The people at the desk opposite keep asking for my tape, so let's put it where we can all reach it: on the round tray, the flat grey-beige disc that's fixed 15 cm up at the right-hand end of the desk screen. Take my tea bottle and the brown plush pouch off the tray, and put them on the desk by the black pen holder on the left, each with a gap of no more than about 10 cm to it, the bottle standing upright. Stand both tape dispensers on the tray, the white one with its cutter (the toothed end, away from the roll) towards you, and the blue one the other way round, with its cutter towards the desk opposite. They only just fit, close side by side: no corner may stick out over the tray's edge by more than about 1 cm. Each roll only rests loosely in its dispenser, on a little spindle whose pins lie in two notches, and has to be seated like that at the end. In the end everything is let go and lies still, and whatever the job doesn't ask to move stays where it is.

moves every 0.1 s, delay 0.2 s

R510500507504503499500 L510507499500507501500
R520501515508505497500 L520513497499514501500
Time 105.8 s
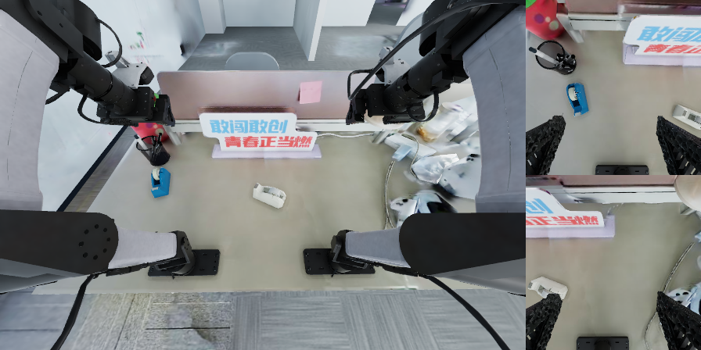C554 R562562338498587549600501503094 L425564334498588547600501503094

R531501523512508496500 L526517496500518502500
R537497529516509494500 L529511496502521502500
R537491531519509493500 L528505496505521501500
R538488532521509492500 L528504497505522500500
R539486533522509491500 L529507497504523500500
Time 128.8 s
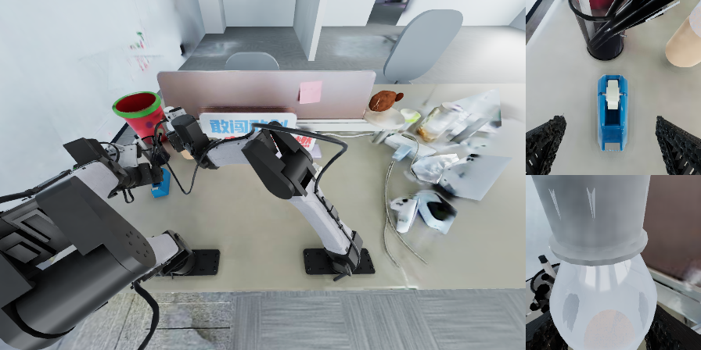C554 R415596372434519573574501567060 L393614330480576562595501530092

R501503501
hold
hold
hold
R496504503 L500512503500499500500
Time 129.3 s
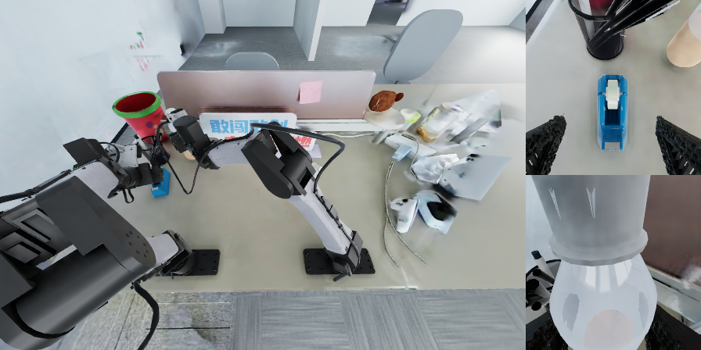C554 R415598373435520573574500567060 L394615330480576562595501530092

R492508506 L499523507
R492508506 L499521507
R495508504 L498524507
R497505502 L498519510503498502500
R497501502 L498520511503498502500
R497499503 L499517510503498502500
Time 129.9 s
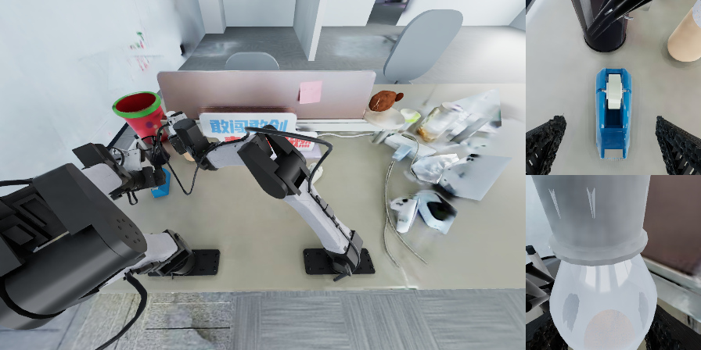C554 R413602374435521573574499567060 L393622331481578560595500530092

R498500502 L499512509503499503500
R499500501 L499510508503499503500
R499500501 L500511507503499502500
R499500501 L501512506502499501500
L502511505
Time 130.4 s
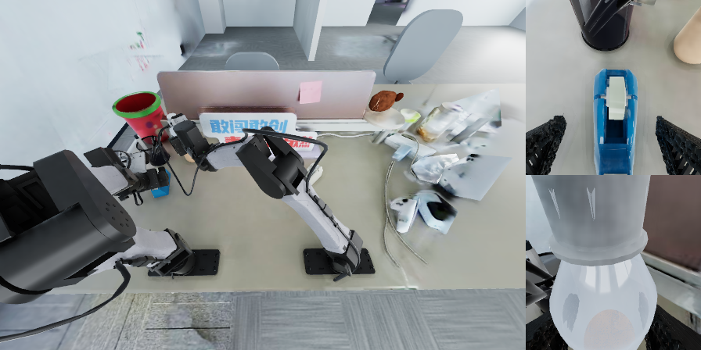C554 R413604374435522573574499567060 L392626333480577560595500531092

L502510505
L502510505
L503509504
L504507502
L504505501
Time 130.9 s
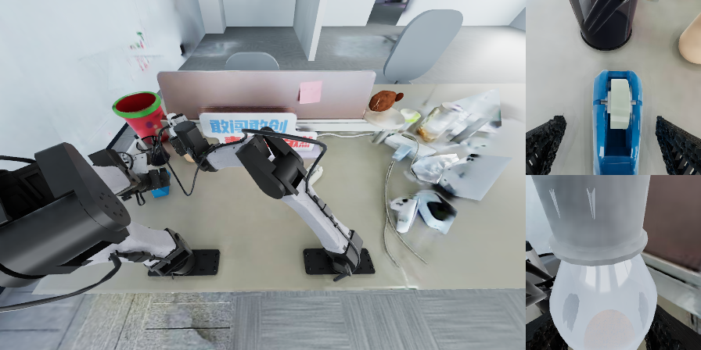C554 R412604375435521573574500567060 L391629334480577561595500531092

L504505501
L504505501
L504505500
L503504500
L501502501
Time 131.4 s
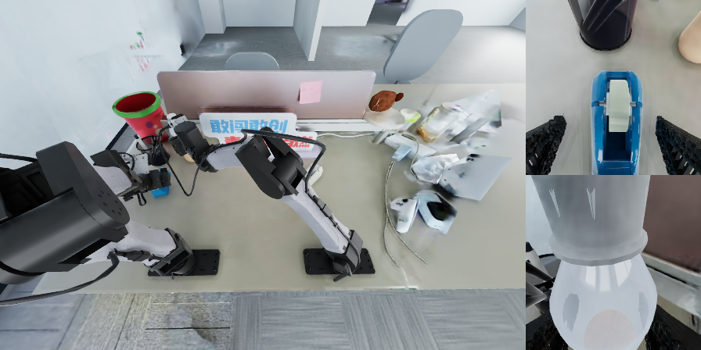C554 R412604375435520573574500567060 L391630335480577561595500531092

hold
hold
hold
hold
hold
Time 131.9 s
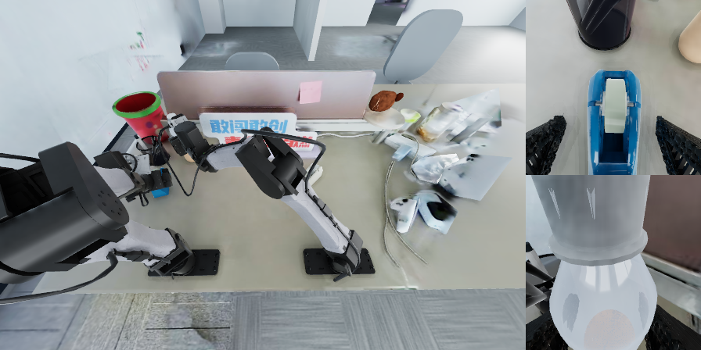C554 R412604375435520573574500567060 L391631335479576562595501532092

R500500500500500500522 L501501499500500500460
R500501500500500500522 L501501499500500500460
R500501500500500500519 L501500499500500500460
R501508500498500497500 L500499500500500500460
R502512499497500496500 L499498501500500501460
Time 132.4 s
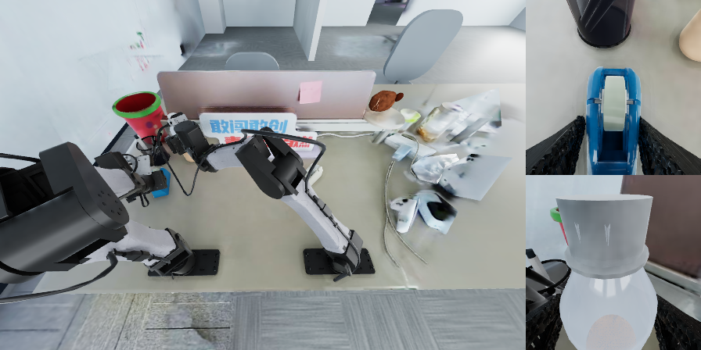C554 R412601375434515573574501567081 L392631335479576562595500531044

R502512499497500496500 L498498500500500501460
R502512499497500496500 L498499500500500501460
R502512499497500496500 L498498500500500501460
R502510499497500496500 L498498500
R501508500498500497500 L498498500
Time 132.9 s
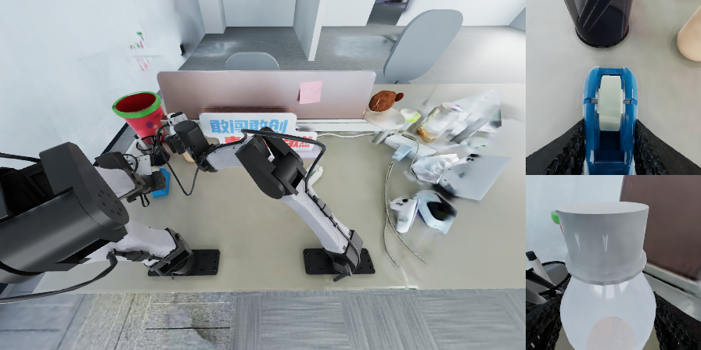C554 R412601375434516573574501567081 L392631335480576562595500531042

R508504491 L498486499
R515500482 L499474497
R523498473 L499461496
R522481470502500504500 L499452497
R514460479506500509500 L497452503504500502490
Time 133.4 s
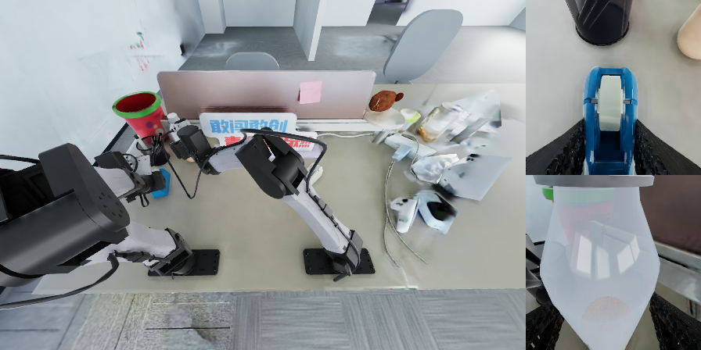C554 R416611373436526572574498567081 L393631333480578560595500532042

R510450482507501511500 L496461506506501503490
R509454483506501510500 L496472506505501502490
R512463482505501507500 L496478506505501502490
R511468484504501507500 L495476509506501503490
R509470486504502507500 L493474511508501504490
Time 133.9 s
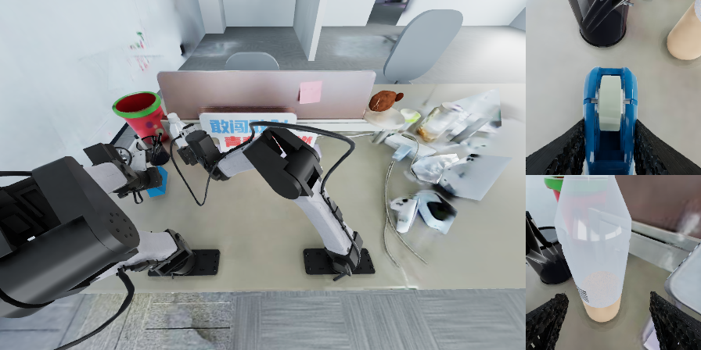C554 R424609367436527572575497567081 L394624331481580557595499532042

R507471487504502506500 L492473511508501505490
R506471487503502507500 L493475511508501504490
R506471487503501507500 L495480509506501503490
R507471488503501507500 L498490505504501501490
R506472489503501507500 L500497502
